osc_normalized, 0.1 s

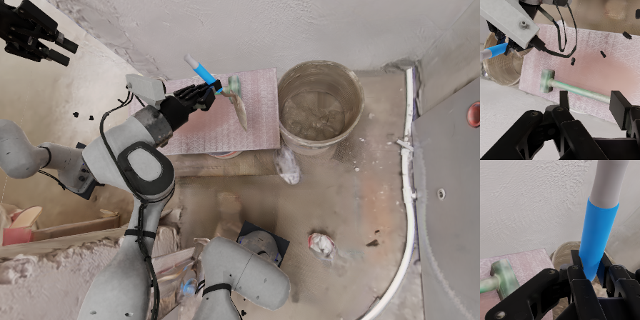R 422 -231 588, 86 -28 -43, -8 -90 42, 22. L 330 42 743, 5 -52 -85, -54 71 -46, 48. Camera 225 -518 1149, 7 25 -97, 39 -90 -20

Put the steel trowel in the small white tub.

[-0.048, 0.061, 0.014, -0.031, -0.012, 0.025, 1.00, 0.010, -0.088, 0.001, -0.012, 0.056, 0.085, -0.09]
